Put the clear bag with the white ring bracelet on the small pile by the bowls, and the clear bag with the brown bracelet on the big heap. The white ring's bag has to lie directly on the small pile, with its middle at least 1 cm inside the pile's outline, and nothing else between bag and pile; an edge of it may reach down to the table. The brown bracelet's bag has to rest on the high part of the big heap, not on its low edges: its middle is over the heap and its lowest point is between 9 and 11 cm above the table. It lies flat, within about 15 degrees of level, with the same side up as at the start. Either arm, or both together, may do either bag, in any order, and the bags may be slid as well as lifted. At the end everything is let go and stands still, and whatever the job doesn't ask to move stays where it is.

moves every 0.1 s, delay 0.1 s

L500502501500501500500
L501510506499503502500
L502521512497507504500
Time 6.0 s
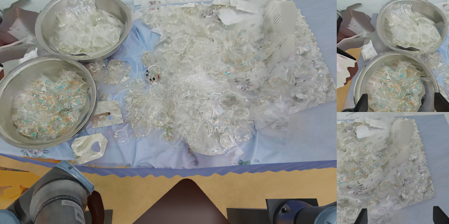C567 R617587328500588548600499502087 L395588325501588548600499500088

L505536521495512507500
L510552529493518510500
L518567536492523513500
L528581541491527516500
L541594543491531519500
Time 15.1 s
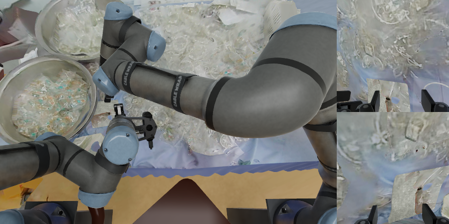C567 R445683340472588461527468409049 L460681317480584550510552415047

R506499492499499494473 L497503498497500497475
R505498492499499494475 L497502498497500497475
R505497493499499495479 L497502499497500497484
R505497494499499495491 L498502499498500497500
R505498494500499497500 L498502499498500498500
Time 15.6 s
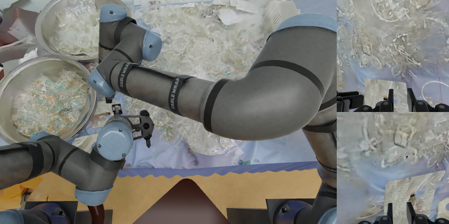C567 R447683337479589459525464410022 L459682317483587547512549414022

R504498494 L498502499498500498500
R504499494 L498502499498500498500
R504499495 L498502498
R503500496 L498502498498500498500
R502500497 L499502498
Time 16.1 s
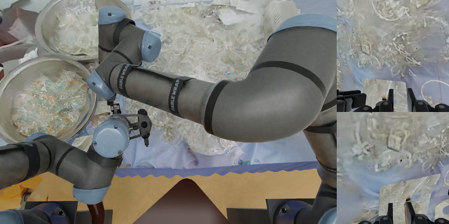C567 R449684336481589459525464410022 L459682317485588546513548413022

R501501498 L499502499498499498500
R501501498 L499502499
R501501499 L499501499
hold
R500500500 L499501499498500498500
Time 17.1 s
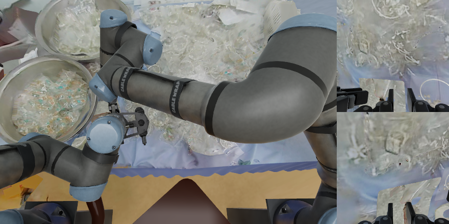C567 R449686335481589459525464410022 L458683317488590542515544411022

R500502501 L497502499497500497500
R500503501 L497503499497500497500
R500504501 L497503499497499496500
R500504500 L497503498497499496500
R500503500 L498502498497499497500
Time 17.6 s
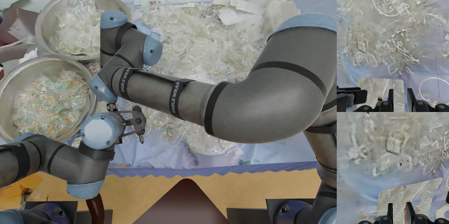C567 R449686335481589459526464410022 L457683317491591540517541410022

R500502500 L499502498
L499501499
hold
hold
hold
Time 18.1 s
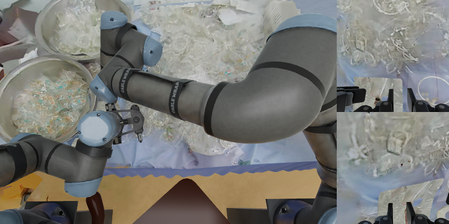C567 R449687335481589459526464410022 L457684316492592538518539410022

hold
hold
R500501500
R500502500
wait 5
R502501502
R504501504
R505501507
R506501509
R507501510
R507501510
R508501510
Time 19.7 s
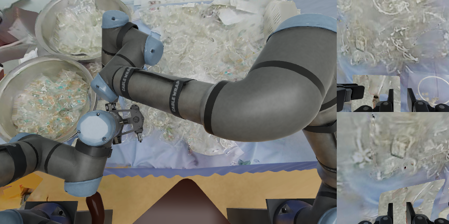C567 R450687336481589459526464410021 L457684316492592538518539410022

R508501510
R508501510
R508501510
R506501508
R505501507
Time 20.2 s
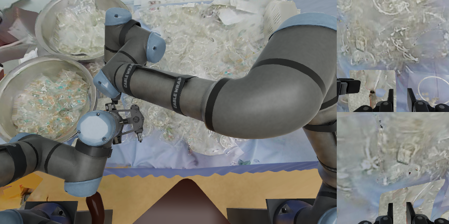C567 R452687339481589459526464410021 L457684316492592538518539410022

R503498505
R502496503
R501494506501500494500
R499492509502500489500
R498492509502500488500
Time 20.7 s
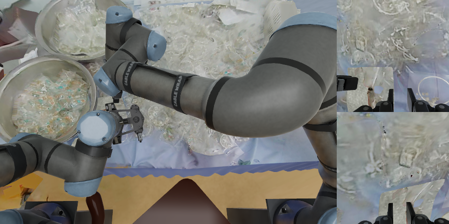C567 R453687341484590460524464410021 L457684316492592538518539410022

R497494508502500488500
R498496507501500490500
R498497506501500491500
R498498505501500492500
R498498505501500493500
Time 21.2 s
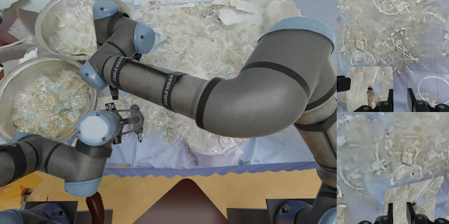C567 R452686343494592461520463409021 L457684316492592538518539410022

R499498503501500495500
R499498503501500495500
R499499503501500495500
R498499504501500495500
R498499504501500494500
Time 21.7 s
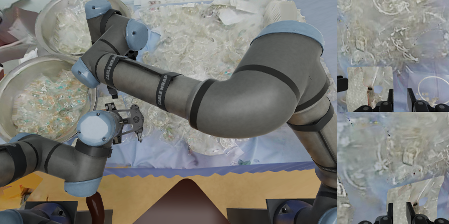C567 R452685344499592462518463409021 L457684316492592538518539410022

R498499504501500494500
R498498504501500494500
R498498504501500494500
R499498503501500495500
R499499503501500497500
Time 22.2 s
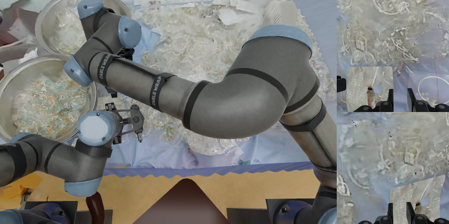C567 R452685345505593463516463409021 L457684316492592538518539410022

R499499502
hold
hold
hold
hold
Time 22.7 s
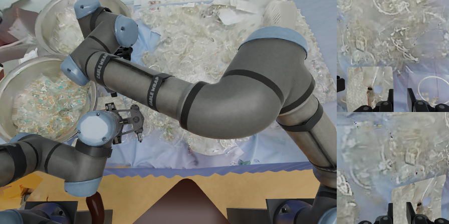C567 R451685345506593464515463408021 L457684316492592538518539410022

R500500500 L500501503
L499501506
R501502499 L499501509
R501502499 L498500512
R501502499 L499500510
R501502499 L499500510501501500500
R501502499 L499501510
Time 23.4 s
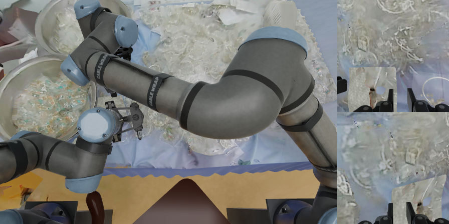C567 R451686345506593464515463408021 L456684318492592538518538409022

L499501509
R500501500 L499501509
R500500500500501500500 L499501509
R500500500 L499501508
L499501507
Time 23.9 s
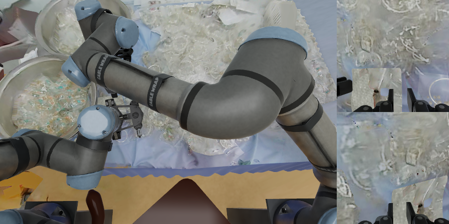C567 R452687345506593464515463408021 L456685321492592538517539410022

L499502506
R500500500 L499502505
L500503505
L500503504
R500500501 L500503504
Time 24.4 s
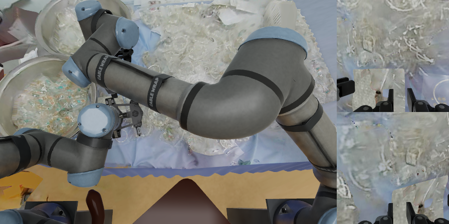C567 R452687345506593463515463408021 L456686322492592538517539410022

R500501501 L500503503
L500503502
R500502501 L500502502
R500503501 L500503502
R500504500 L500503501
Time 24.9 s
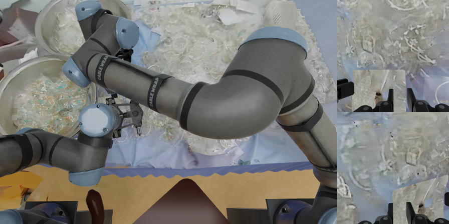C567 R451687345506593464515463408021 L456687323492592538517539410022

R500504500 L500503501
R501505500 L500503500
R501505500 L500503500
R501505500 L500503500
R501505500 L500503500
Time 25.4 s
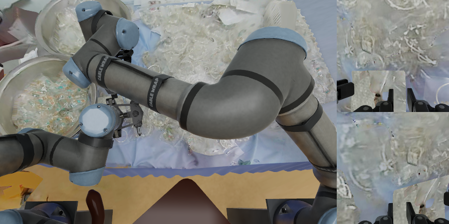C567 R451688345506593464515463408021 L456688323492592538517539410022

R500504500 L500502500
R500503500
R500502500
R500502500
hold
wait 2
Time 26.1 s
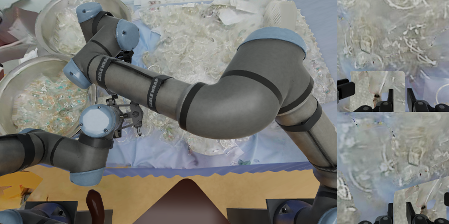C567 R452689345506593463515463408021 L456688323493592538517539410022

hold
hold
R500500501 L500501500
R500501500
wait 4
R501501500 L500501500
R501502500 L500502500
R501502500
R501502500
R501502500
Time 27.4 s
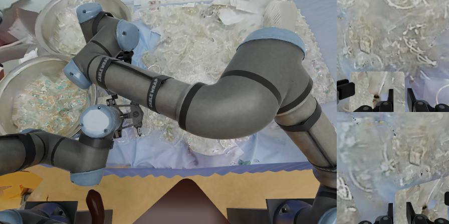C567 R451689345506593463515463408021 L456689323493592539517539410022

R501502500
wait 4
R501500500
R501498500 L500500499
R501498500
R501498500
R501498500
R501498500
R501498500
R501499499
R501499498
R501499496
R501499495
R501499494
R501499493
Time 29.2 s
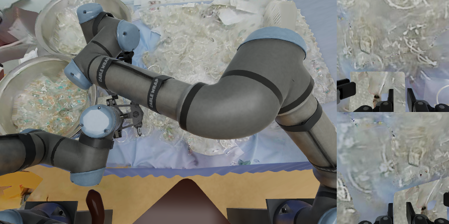C567 R452689344506593463514463408021 L456689323493592539517539410022

R501500493
R501499492
R501499492
R501499492
R501499493
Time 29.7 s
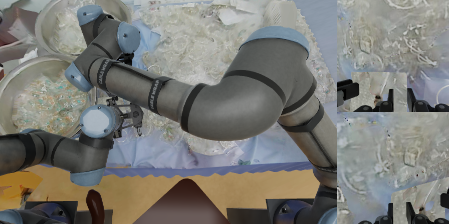C567 R452689343506593464514463408021 L456689323493592539517539410022

R502497494 L501498500
R502495496 L501496500
R505492497 L504492502
R508488499 L507488505
R512484501 L512484507
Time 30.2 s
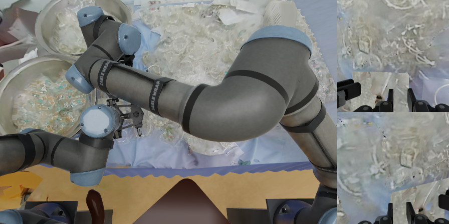C567 R453689341506593463514463408022 L456688322493592538517539409022

R516481503 L516482508
R520480504 L519480508
R522479505 L521479508
R523477505 L522478508
R523476505 L523476508
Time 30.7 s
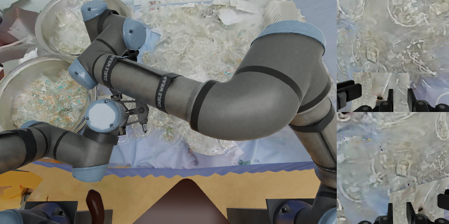C567 R458684343506593464514463408022 L462683324493592538517539409022

R518481504 L517481507
R512486502 L512486506
R507491501 L507491504
R504494500 L503494503
R502495500 L502496503
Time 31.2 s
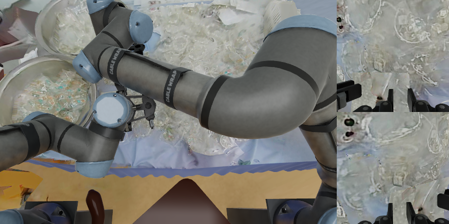C567 R462680344506593464514463408022 L466680325493592538517539409022

R502496499 L501496503
R501497499 L500497503
R501497499 L500497502
R501497499 L500497502
R514487503500503500500 L511487506501503500500
R527477507500506500500 L522477510501507500500
R531475508500508500500 L525475511501508500500
R531476508499508500500 L525476511500508500500
R527480507499508500500 L523480510500508500500
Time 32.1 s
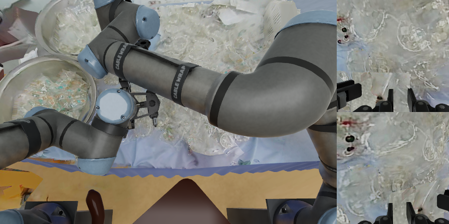C567 R468675346504593463510463408022 L470675327495592538513539409022

R525483506499507500500 L520483509500507500500
R523484505500507500500 L519484508501507500500
R521486504500506500500 L517486507501506500500
R521487504500507500500 L517486507501506500500
R521487504500507500500 L517487508501507500500
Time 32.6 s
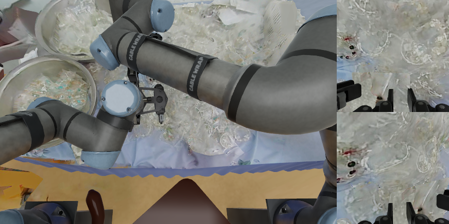C567 R475671348502593463503463407022 L476671329497592538506538408022

R521488505500507500500 L517487508501507500500
R522488505500508500500 L517488508501507500500
R522488505500508501500 L518488508501507500500
R521489504500507501500 L517489508500507500500
R521489504500508501500 L517490508500508500500
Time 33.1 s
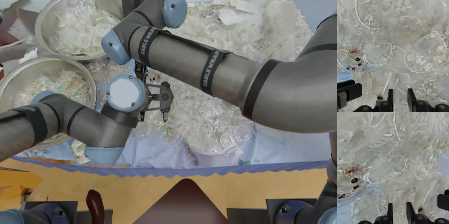C567 R481669350499593463496463407022 L481668331500592539499539408022

R522489504500508500500 L517490508500508500500
R522490504499508500500 L517491508500508500500
R523490504499508500500 L518491508501508500500
R523490504499508500500 L518491508501508500500
R522490504500508500500 L517491508501508500500
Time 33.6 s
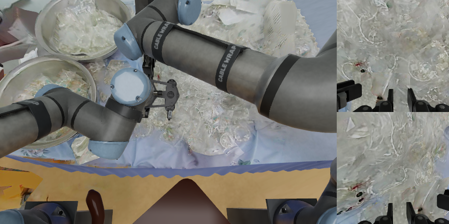C567 R488666351496593463489463408022 L486666333503592538491538408022

R522491504500508500500 L517491508501509499500
R522491504500509500500 L517491508500509499500
R522491504500509500500 L518492508500509499500
R523491504500509500500 L518492508500509500500
R523492504500509500500 L519492508501509500500
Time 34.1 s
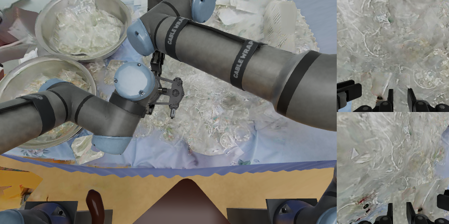C567 R495664353493593464480463409022 L491664334507592538483538409023

R522492504500509501500 L518492508501508500500
R522492504500509501500 L518493508501509500500
R522493504500509501500 L518493509501509500500
R522493504500509500500 L518493509500509500500
R523493504500509500500 L518493509500509500500
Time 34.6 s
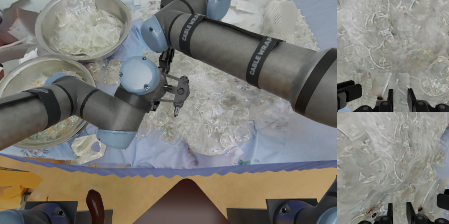C567 R502663355489593465471463412022 L497663337511592537474539412023

R523493504500509500500 L518493509500509500500
R522493503499509500500 L517493508500508500500
R522493503499509500500 L518494509501508500500
R522494503499509500500 L518494509501509500500
R522494504500509500500 L519494509501509500500
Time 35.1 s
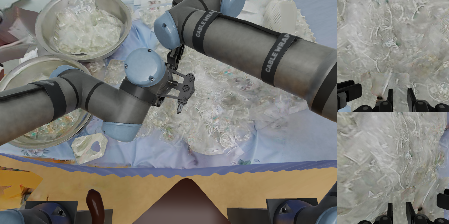C567 R509661357486593466463463415022 L502661339514592536466538414023

R523494504500509500500 L519494509501509500500
R523494504500509501500 L519494509500509500500
R521494504500508501500 L518495509500508499500
R521495504500508501500 L518495509500508499500
R521495504500508500500 L518496509500508499500
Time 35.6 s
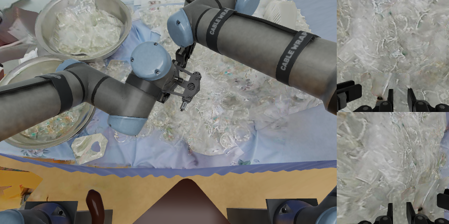C567 R515661358483593467456463418022 L507660341517592534459538417023

R522495504500508500500 L519496510501508500500
R523495504500508500500 L519496510501508500500
R523495504500508500500 L520495510501508500500
R521495503500507500500 L518496509501507500500
R521496504500507501500 L518496509500507500500
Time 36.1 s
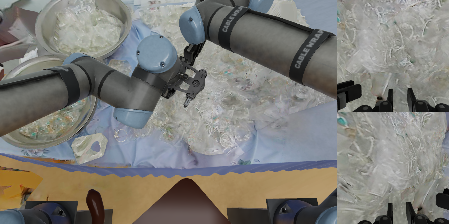C567 R522660360480593469449463422022 L512660343520592533452539421023

R521496504500507501500 L519496509500507500500
R522497504500507501500 L520496510500507500500
R522497505500507500500 L520497510500507500500
R523497505500507500500 L521497510501507500500
R519497504500506500500 L518497509501506499500
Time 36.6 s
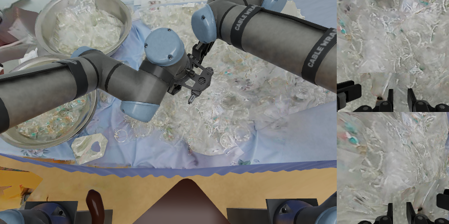C567 R529660361478593471444463426022 L518660346522592531447538424023

R520497504500506500500 L519497509501506499500
R520497504500505500500 L519497509501506499500
R521498505500505500500 L521498510500506500500
R522498505500505501500 L521498510500506500500
R523498506500506501500 L522498510500506500500
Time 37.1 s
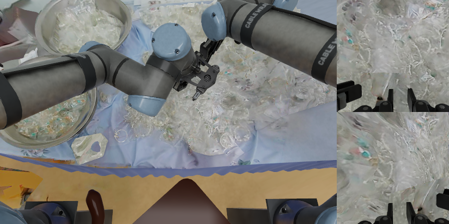C567 R535660363476593472440463429022 L523660348524592530442539428023

R520498504500505501500 L519498509500505500500
R519499505499504501500 L520498509501503500500
R519499505 L520499509
R520500506 L521500509501501499500
R519500506 L521500509
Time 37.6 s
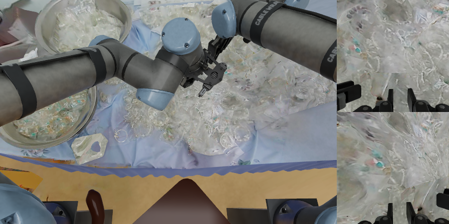C567 R541660365475593473437463432022 L529660351525592529439538430023

R518500506 L520500509
R517501506 L519500509500501500500
R514501505500501500500 L516499508
R513502504 L514500507
R511502503 L513500506
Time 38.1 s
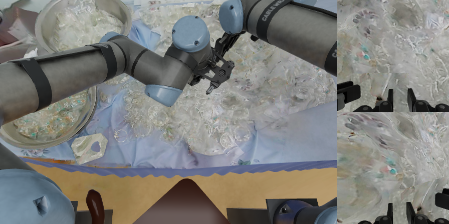C567 R547660367474593473436463433022 L535661353525592529439538431023

R510503503 L512501506
R510503502 L512501505
R509503502 L511501505
R508503502 L510501505
R507503502 L509500504
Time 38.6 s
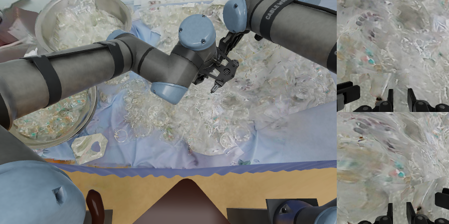C567 R550661368474593473436463433022 L537662354525592528439538431023

R506503501 L508500504
R506502501 L507500504
R505502501 L507499504
R504502501 L506499504
R504501501 L506499503
